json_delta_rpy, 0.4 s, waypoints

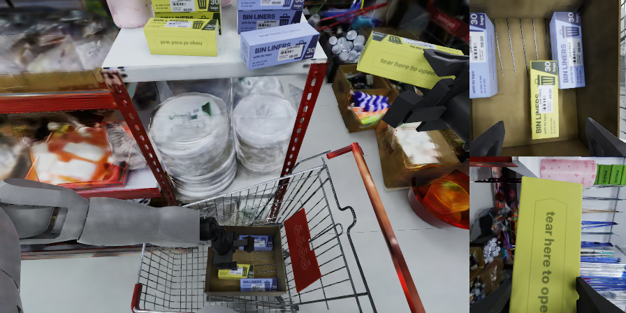R 560 -79 39, 87 49 -1, 1 0 100, 48. L 328 160 -615, -1 -43 -90, -95 -29 15, 71. Base. Head 21 53. Camera 134 79 254, 56 22 -80, 36 -93 -1

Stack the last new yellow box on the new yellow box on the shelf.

{"right": {"position": {"x": 0.0, "y": 0.0, "z": -0.1}, "grip": 0.32}, "left": {"position": {"x": -13.2, "y": -0.5, "z": -104.0}, "rotation": {"roll": 0.2, "pitch": 0.4, "yaw": 0.8}, "grip": 0.80}}
